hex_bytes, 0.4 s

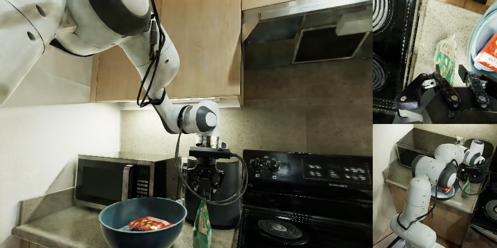R 75 205 675, -2 100 -2, -100 -1 9, 44. Camera 387, 0 -8 100, 100 -4 0

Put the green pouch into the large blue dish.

7FF8037FC7FF7FD80AF4B
